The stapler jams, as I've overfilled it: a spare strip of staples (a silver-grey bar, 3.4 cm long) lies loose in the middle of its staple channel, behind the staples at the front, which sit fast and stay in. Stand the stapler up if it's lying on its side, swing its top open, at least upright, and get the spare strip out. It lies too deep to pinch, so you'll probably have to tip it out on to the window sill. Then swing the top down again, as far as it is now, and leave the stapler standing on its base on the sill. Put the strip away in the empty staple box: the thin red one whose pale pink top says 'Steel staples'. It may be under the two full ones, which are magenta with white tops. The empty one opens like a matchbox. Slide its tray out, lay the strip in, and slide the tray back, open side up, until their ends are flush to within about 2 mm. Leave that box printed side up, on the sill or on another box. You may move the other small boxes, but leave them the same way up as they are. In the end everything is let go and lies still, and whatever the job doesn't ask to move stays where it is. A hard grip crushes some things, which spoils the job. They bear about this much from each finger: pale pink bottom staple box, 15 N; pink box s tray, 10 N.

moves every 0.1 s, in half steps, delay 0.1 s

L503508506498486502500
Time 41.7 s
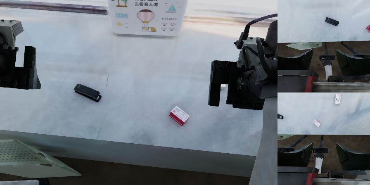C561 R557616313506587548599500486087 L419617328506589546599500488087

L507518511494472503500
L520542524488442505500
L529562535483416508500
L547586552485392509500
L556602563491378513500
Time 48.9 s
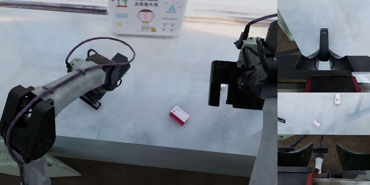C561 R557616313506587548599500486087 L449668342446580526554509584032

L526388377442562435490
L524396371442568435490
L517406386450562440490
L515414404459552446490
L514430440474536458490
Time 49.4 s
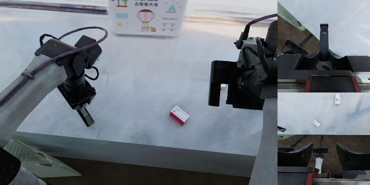C561 R557616313506587548599500486087 L449652323481598508579511560032

L513444467487522469490
L520460498508510483490
L528470519523504492490
L542476542544502500490
L556482563561502506490
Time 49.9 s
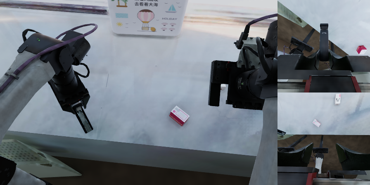C561 R557616313506587548599500486087 L449648321485599508584509554032

L572488580578504515490
L577492593588504518490
L582492599592506519490
L582488601592506517490
L584482604594506515490
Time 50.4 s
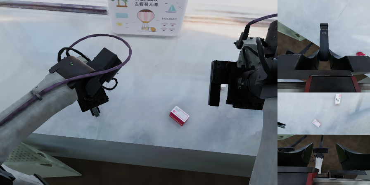C561 R557616313506587548599500486087 L461653330471584546589506545032

L584482604594508513490
L584486604592508513490
L584488604588508516490
L576500585571508511490
L568510564557508505490
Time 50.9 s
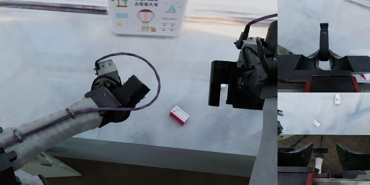C561 R557616313506587548599500486087 L472659343467552579593505536032

L548522523534504497490
L535536493515500493490
L529526467509496493490
L523518452510494495490
L525512441508494495490
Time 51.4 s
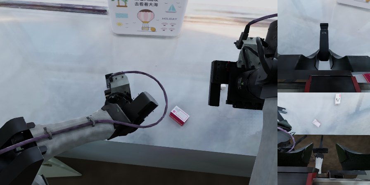C561 R557616313506587548599500486087 L477667340467544584594505534032

L522514436506494495490
L522516438506494495490
L522514438506496497490
L523512444
L525510449
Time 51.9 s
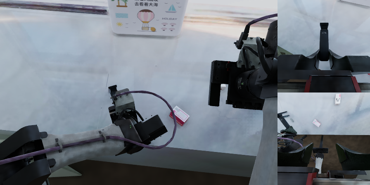C561 R557616313506587548599500486087 L480670327467541585594504535032

L529504469499498494490
L531500483501502494490
L527496493501502494490
L526494498501502494490
L524494500
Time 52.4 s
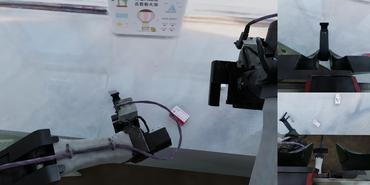C561 R557616313506587548599500486087 L482671323467542585594504535032

L524494500
L524494500
L524494500
L520496500
L512496499
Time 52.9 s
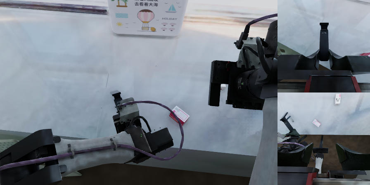C561 R557616313506587548599500486087 L484671323468542585594503534032

L506498499
hold
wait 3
L499496512
L498494522500502502490
L497482551500506502490
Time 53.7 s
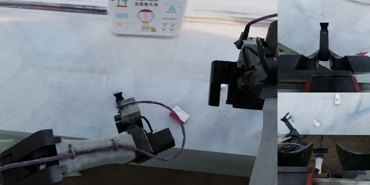C561 R557616313506587548599500486087 L485670323469542585594503533032

L497470577502508500490
L463464554468508497490
L431460513433508492490
L422442479408510481490
L424434461393510472490
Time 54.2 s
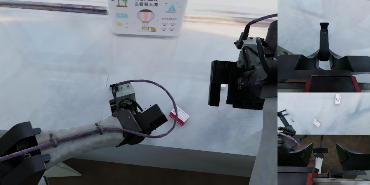C561 R557616313506587548599500486087 L477665332470560574594507533032

L431436468396512468490
L437442476402514465490
L433450476406514465490
L436460478406514467490
L442490528440512478490
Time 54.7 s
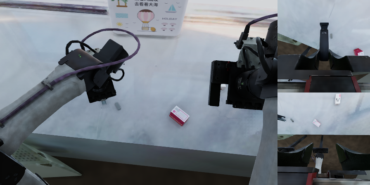C561 R557616313506587548599500486087 L462652336484594530594505534032

L451508575475508486490
L466524610514506495490
L479528633540504498490
L489540640566502502490
L496554649587500508490
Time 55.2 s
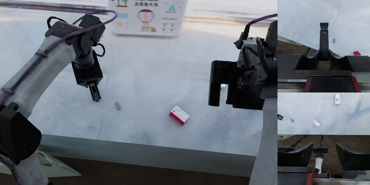C561 R557616313506587548599500486087 L454657353485594530594504534032

L494562623589498510490
L494538607591498509490
L505510590595500509490
L510496579595500507490
L511486571589500506490
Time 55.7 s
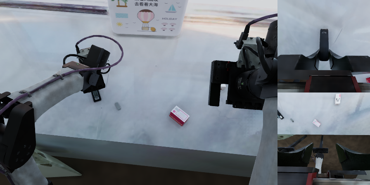C561 R557616313506587548599500486087 L450681360473576558593506535032

L511478569585500504490
L503500536553502503490
L496524504522504504490
L496518502512504503490
L496512502508504501490
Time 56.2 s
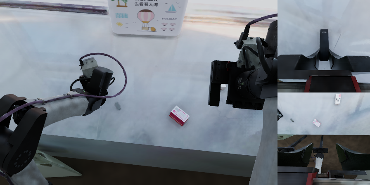C561 R557616313506587548599500486087 L449684363470559575593503535032

L498510500504504502490
L498510500
L498510500
L498510500
L498510500
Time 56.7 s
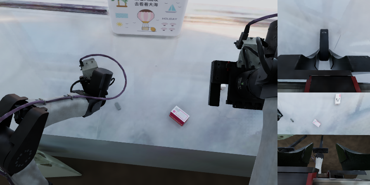C561 R557616313506587548599500486087 L449685363470558576594503535032

L500508500
L500508498
L500506498
L500506496
L500506496
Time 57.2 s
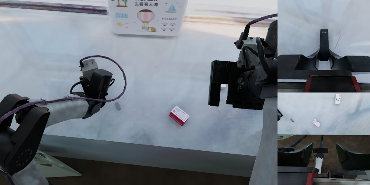C561 R557616313506587548599500486087 L449685364470556577594502534032

L502506496
L502506496
L502504496
L502504496
L502504496
L500504496
L500504496
R497510508502492498500 L500504496498500500521
R496520516504484498500 L500504496498500500521
R491548533505464493500 L498494496498500500518
R484564546509448491500 L496472502500498500500
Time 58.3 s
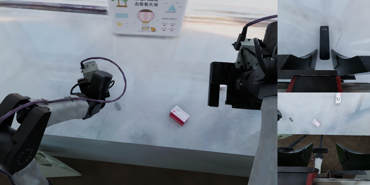C561 R558620314505589546600499491087 L449688361471560575594505533052

R475590557511432489495 L494444501500498502505
R472602563515420489495 L494416499500498502500
R469614559513418491485 L483380488496502498505
R469616557511418491488 L470358477493506495500
R468622559507418493487 L445350451487510489500
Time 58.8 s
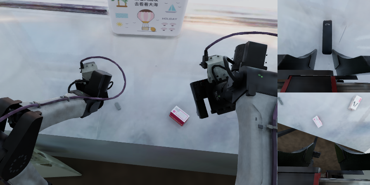C561 R553646319490591540595497532072 L447682356472567569595510530059

R466632560503418494494 L423358429481512488500
R469630551500426496500 L414368420477514490512
R470616539498436498500 L418374419479514490512
R476580520496458502500 L424376419479518490520
R478558502493476507500 L426378415479520490513
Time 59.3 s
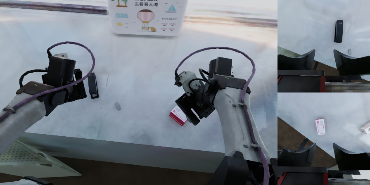C561 R548670326479594527575497566066 L429660342480579558597506525076

R481534494493488507500 L425374411479520488511
R481520492495492507500 L425372407481522488500
R483512494497494506500 L434380416485520489500
R483512494497494506500 L443390425491520493500
R483512492497494506500 L454406460504510498500
